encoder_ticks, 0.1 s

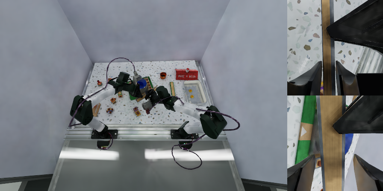R joints 44 70 37 2 -19 -88, 259 -28 151, 37 80 -48, 40 33 85, 51. L joints -32 88 63 -24 39 -2, 257 18 156, 11 -82 -56, -74 -45 50, 16. Camera -208 -47 932, 51 5 -86, 1 -100 -5
2545,2846,2468,2069,1832,1047,51,1685,3050,2766,1775,2496,2023,16

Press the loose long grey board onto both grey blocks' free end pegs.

2544,2839,2464,2057,1829,1046,52,1686,3046,2763,1776,2500,2026,0
